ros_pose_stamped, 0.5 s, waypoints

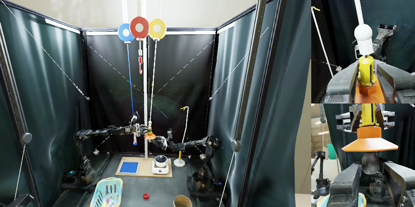R 42 -73 423, -22 86 45, 97 25 -1, 29. L 42 -63 512, 22 -97 2, -97 -22 0, 20. Camera -999 -168 1026, 96 6 -28, 6 -100 1
right_pose: {position: {x: 0.0419, y: -0.0727, z: 0.4232}, orientation: {x: -0.323, y: -0.411, z: -0.518, w: 0.677}}
right_gripper: {position: 0.0286}
left_pose: {position: {x: 0.0416, y: -0.0631, z: 0.5120}, orientation: {x: 0.549, y: -0.436, z: 0.558, w: 0.445}}
left_gripper: {position: 0.0199}

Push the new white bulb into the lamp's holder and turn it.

right_pose: {position: {x: 0.0429, y: -0.0723, z: 0.4272}, orientation: {x: -0.325, y: -0.411, z: -0.520, w: 0.675}}
right_gripper: {position: 0.0482}
left_pose: {position: {x: 0.0413, y: -0.0626, z: 0.5134}, orientation: {x: 0.545, y: -0.435, z: 0.561, w: 0.446}}
left_gripper: {position: 0.0000}
